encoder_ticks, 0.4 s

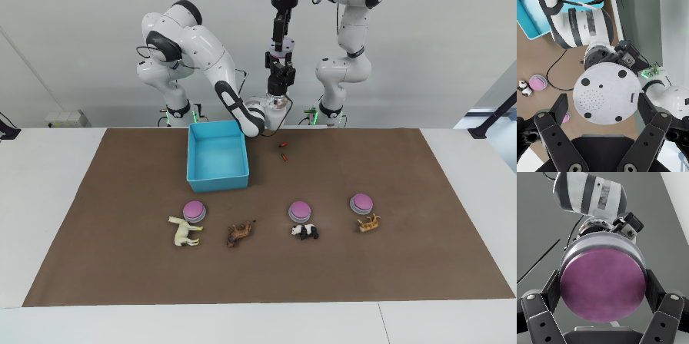R joints 22 29 37 -125 149 34 39, 262 75 482, 0 0 100, -85 -52 0, 79. L joints -7 -13 -38 -79 -11 65 61, 269 72 499, -8 3 -100, -96 27 9, 88. Camera 1052 -27 891, -58 3 -81, 2 100 2
2297,2382,2472,621,3742,2438,2491,79,1965,1903,1621,1149,1928,2785,2744,88

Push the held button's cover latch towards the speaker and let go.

2297,2382,2472,621,3742,2438,2491,39,1965,1875,1634,1116,1913,2809,2758,88
